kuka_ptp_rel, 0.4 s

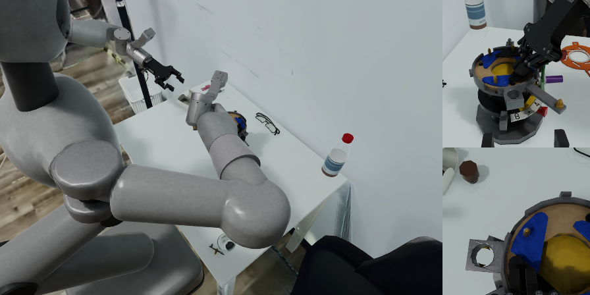R joints 82 43 -97 -116 112 28 -45, 446 -17 176, 53 37 -76, 57 -82 -1, 5. L joints -87 80 113 -101 -71 -14 -46, 397 169 247, 28 -91 -31, -96 -29 0, 50. Camera 21 -565 878, 39 49 -78, 78 -63 0

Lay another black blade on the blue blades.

R: PTP_REL {A1 -0.51, A2 -0.44, A3 -0.20, A4 0.00, A5 0.16, A6 -1.11, A7 -1.19}
R: GRIP(0.0)
L: GRIP(50.3)
